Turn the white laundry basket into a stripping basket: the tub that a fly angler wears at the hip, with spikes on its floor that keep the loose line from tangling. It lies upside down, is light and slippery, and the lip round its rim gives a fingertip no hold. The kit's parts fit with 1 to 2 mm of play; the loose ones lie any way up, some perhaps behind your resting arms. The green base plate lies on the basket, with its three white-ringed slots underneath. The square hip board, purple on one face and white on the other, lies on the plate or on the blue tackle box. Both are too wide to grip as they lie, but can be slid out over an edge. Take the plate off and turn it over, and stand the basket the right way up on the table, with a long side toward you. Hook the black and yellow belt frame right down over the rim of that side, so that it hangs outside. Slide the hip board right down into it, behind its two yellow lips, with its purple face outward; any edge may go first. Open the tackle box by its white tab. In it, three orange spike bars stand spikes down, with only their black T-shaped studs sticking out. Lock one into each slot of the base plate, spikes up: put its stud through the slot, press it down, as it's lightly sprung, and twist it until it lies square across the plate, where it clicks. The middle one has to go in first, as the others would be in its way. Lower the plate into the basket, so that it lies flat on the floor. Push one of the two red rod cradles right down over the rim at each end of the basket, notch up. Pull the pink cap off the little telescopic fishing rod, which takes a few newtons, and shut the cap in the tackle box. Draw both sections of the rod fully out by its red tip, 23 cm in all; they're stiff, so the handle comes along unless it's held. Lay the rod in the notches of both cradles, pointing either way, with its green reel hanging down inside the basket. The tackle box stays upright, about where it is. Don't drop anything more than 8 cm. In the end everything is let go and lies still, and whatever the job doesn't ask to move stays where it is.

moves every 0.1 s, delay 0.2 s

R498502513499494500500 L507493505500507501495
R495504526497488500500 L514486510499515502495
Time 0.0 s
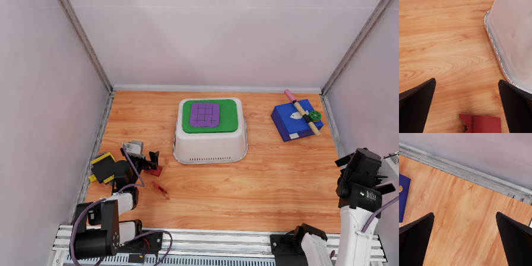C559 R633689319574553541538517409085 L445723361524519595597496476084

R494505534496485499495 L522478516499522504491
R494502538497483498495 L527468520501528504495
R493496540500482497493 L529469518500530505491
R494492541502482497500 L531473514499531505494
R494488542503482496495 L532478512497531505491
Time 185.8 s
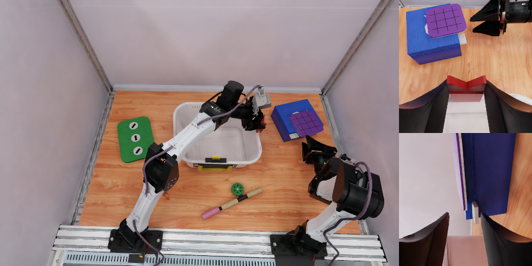C559 R616722371513517598497598483042 L562689374594533502501503400043

L495498503498495501490
L495498502498495501490
L495499503498495501490
L495498503499496501490
L495497503499496501490
L495496503499496501490
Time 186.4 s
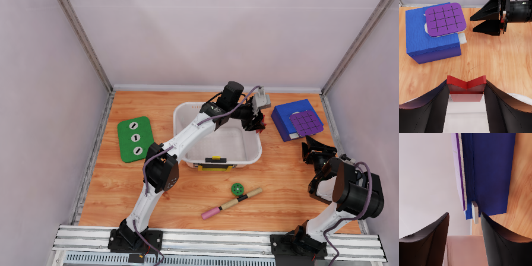C559 R615722371513517598497598483042 L562690374594533502502502400043

L496496503499496501490
L496496503499496501490
L495496503499495501490
L495496503499495501490
L495496503499496501490
L495496503499496501490
L495496503499496501490
L496496503499496501490
L496496502499496501490
L496496502499496501490
L496496502499496501490
L495496502499496501490
L493496502499496501490
L493498502499496501490
L492500502499496501490
L492500502499496500490
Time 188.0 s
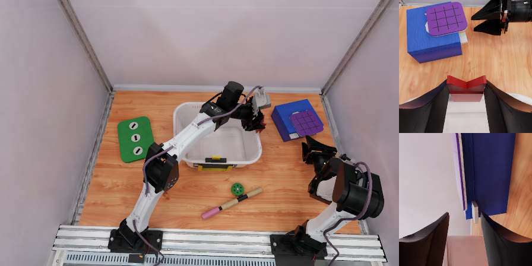C559 R615722371513517598497598483042 L562691374594534503502502400043

L492498503500496500490
L493495503501496499490
L493492502501497498490
L493491502502497498490
L493490502502497498490
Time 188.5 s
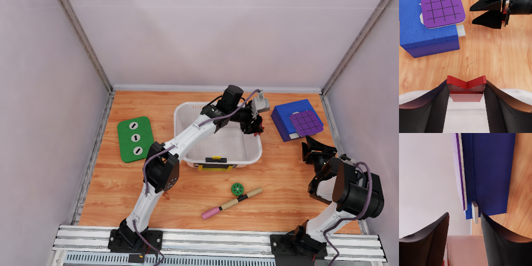C559 R615722371513517598497598483042 L562696373593536502503500400043

L493486502502497498490
L493485502503497497490
L493486502503497497490
L493487502503497497490
L493487503502497498490
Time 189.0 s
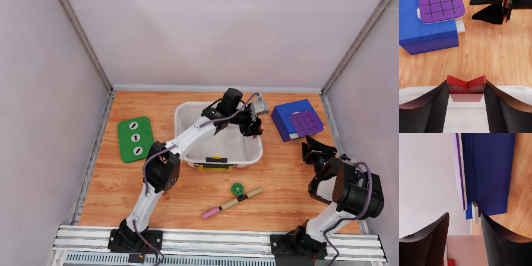C559 R615722371513517598497598483042 L562700373593536502503499400043

L492488503502497498490
L492490503501497498490
L491493502501497498490
L491495502501497499490
L491497502500497499490
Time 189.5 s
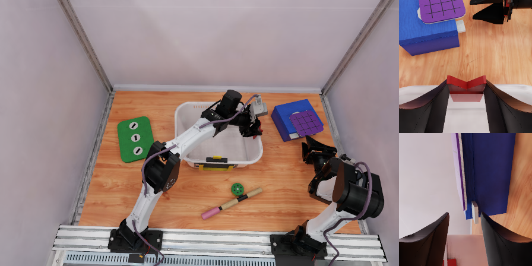C559 R615722371513517598497598483042 L562701373594535503503501400043

L490500502
L490503502499497501490
L500500500500500500490
hold
hold
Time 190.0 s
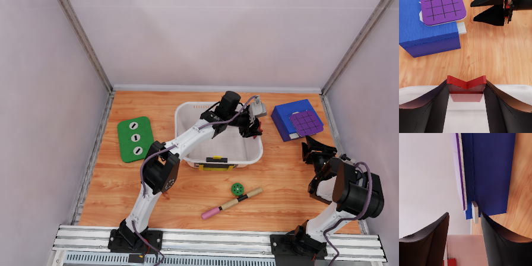C559 R615722371513517598497598483042 L561701373594533504503503400043

L498500502
L498500502500499500522
L498500502500499500522
R501501506 L494490500500500500521
R501502512 L489480500
R502502516 L486472499
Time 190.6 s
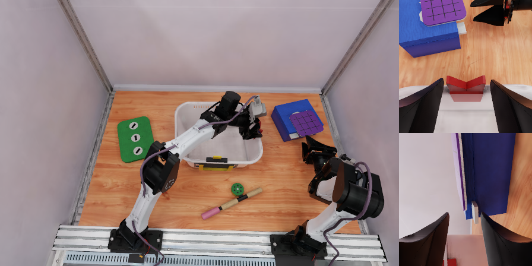C559 R615722371513517598497598483042 L561701373594533504503503400063

R503503519 L483465499
R502504519 L482463499
R501507516 L483462497
R500507513 L485463495
R501507513 L487464494
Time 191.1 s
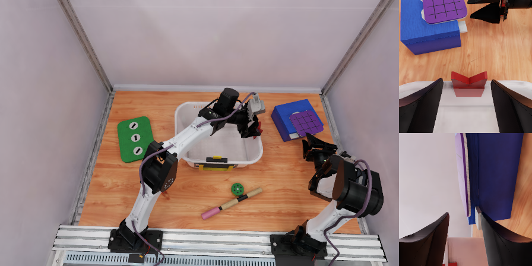C559 R616721374513516598498599484042 L559698374594534503503501400064

R501507514 L488466494
R501507515 L488467495
R501508515 L487467496
R500509514 L487467497
R501509514 L487466496503500498500
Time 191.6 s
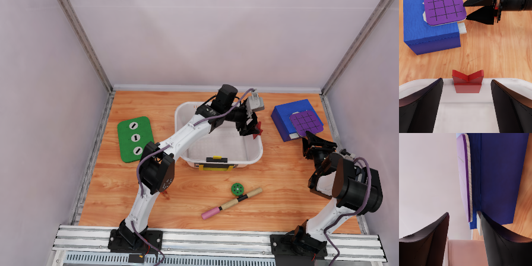C559 R617721376513515598499599485042 L557694374594535503503500400064

R500510512498501502500 L489468496503500498500
R500510510497501502500 L490471495502500498500
R500510508497501502500 L491474496502500498500
R500508507 L492476496502500498500
R500507507 L492476496503500498500
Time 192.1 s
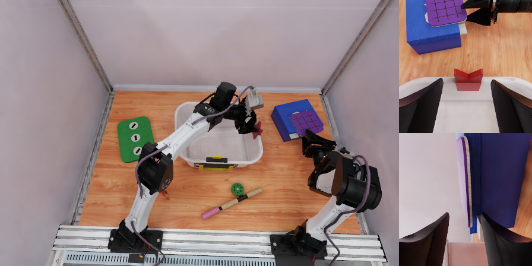C559 R617722378513515598498599485042 L556692374594535503503500400064

R500508507 L492476496503500498500
R500507507 L492476497503500498500
R500508507 L492476497503500498500
R500507507 L492475496503500498500
R500507507 L492475497503500498500
R500507507 L492475497503500498500
R500508507 L492475497503500498500
R500508507 L492476497503500498500
R499507507 L492477497503500498500
R499507505 L492476497503500498500
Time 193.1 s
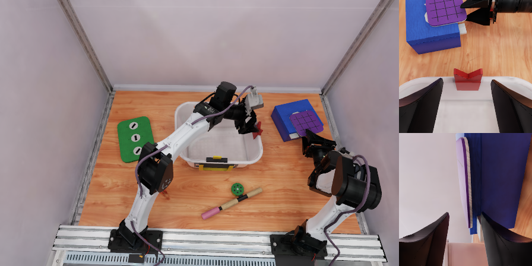C559 R617722378514515598498599485042 L556691374594535503503500400064

R499507505 L492476497503500498500
R500507505 L492476497503500498500
R500507505 L492476497503500497500
R500507505 L492476497503500497500
R500507505 L493478497503500497500
R500507505 L495483497
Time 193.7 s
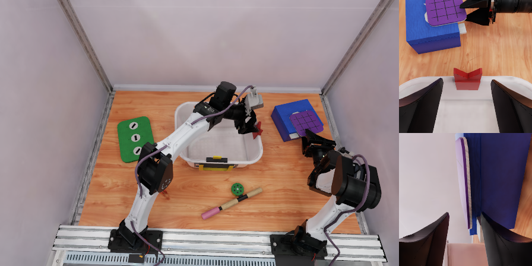C559 R617722379514515598498599485042 L555690373594535503503500400064

R500506504 L496488498
R499504502 L496491498
R500502501 L496491498
L496491498
L496491498
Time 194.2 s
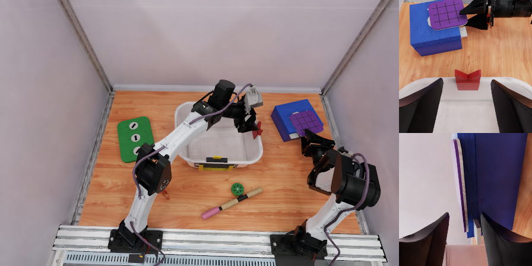C559 R617723380514517598497599483042 L555688373594534504503502400064

L496491498
R500499500500500500478 L484491495500496500500
R500498500500500500478 L472493492499491501500
R500498500500500500464 L463496491498487501500
R500497500500500500479 L462495496499484501500
R500496500501500500488 L464497501499482501500
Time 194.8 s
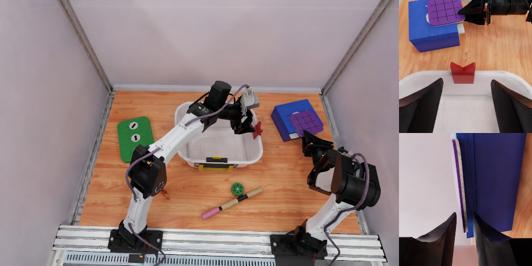C559 R617724380514518597497598483017 L550686370594535505505501400064

R499503498498500500493 L466502504498481501500
R499491495498500500493 L469507504497482502500
R499479493498500500494 L471508505497483502500
R498465490 L470507504497482502500
R498458488 L466507503497481502500
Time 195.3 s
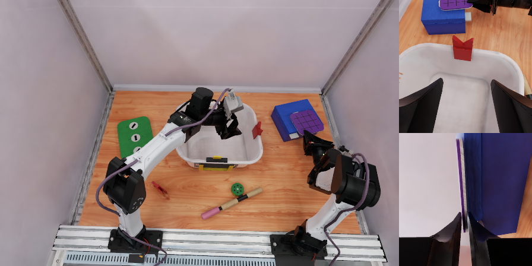C559 R617721381514515598498599485007 L535683366592535519521500402064

R498471490 L475507504497485502500
R493473487499495496495 L477505506498485501500
R488473484499492492495 L478507506497486501500
R487473483500491490495 L479514505496487502500
R481462479504488486495 L477512505496486502500
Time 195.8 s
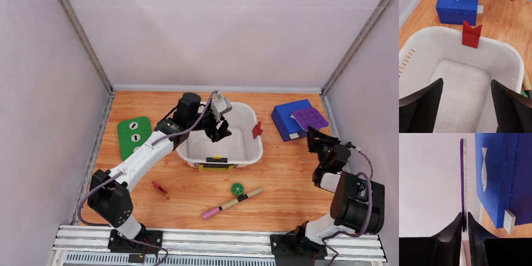C559 R616709378513517598498599483006 L525681364588536532534500406064

R478462477504485483495 L477509505496486502500
R479471478503486484495 L480510504496487502500
R477472476502485483495 L475510503496486502500
R475471475503484482495 L470512501495485503500
R479476478502486484495 L472515501494486503500
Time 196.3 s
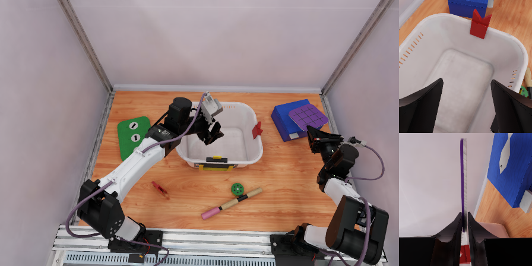C559 R609697371502513599513598486006 L517681363584537540544499410064

R477470476504484482495 L472514502494485503500
R476470475504483481495 L474515501494485503500
R479476478503486484495 L478519501493487504500
R476474475504484483495 L474519500492486504500
R475475473504483482495 L471518500492485504500
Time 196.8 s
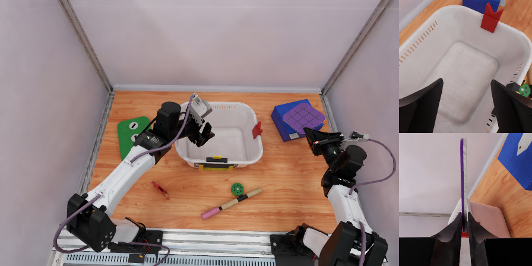C559 R601688364488512598531595492006 L508679361578537550554499416064

R480481477503486484495 L475520501492487504500
R477477475504485483495 L470519500492485504500
R474478473504483481495 L467519499492484504500
R479484478503486485495 L472521499492486504500
R475482474504484483495 L472519499492486503500
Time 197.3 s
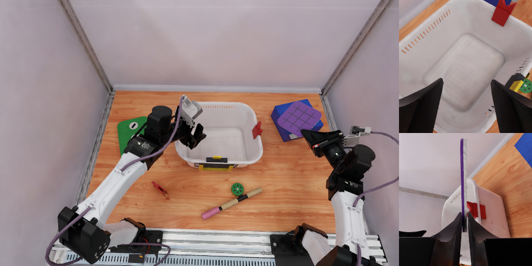C559 R594680357475513596547589501006 L499678359572539558563498422064

R471483472504482482495 L474518500493486503500
R467482468504479480495 L467521499492484504500
R464478466505478478495 L462521497491482504500
R464482465505477478495 L460519496491481504500
R464487464504477478495 L459518496491481503500
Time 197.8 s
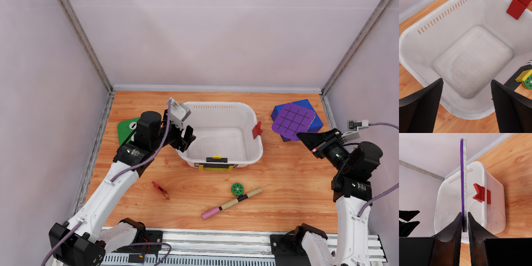C559 R585672349461516591561578512006 L489678357564541565572498431064

R466492465503478478495 L461520496491482504500
R467494465503478478495 L463522497490483504500
R468495466504478478495 L463522496490483504500
R470496468504479478495 L460523495490482503500
R472500471503480478495 L459522494490481503500
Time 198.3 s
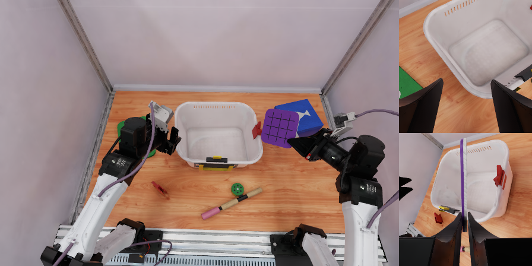C559 R572664339444524579573560533006 L475677354551542575583498444064

R474502473503481478495 L459521494490482503500
R476504475503482478495 L463519495490483503500
R478507478503482478495 L464521496490484503500
R479508480503483478495 L462520495490483503500
R479508482504483478495 L459519494490482503500
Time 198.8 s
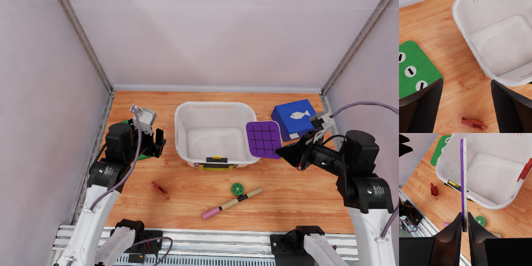C559 R559660328432535564573539556006 L461677351537545581591498459064

R482508484505485480495 L459518494490482503500
R484508487505486481495 L462518494491483502500
R487509490505488482495 L463516494491484502500
R487506490506488483495 L463515494492484502500
R487506491506487484495 L459514493491483503500
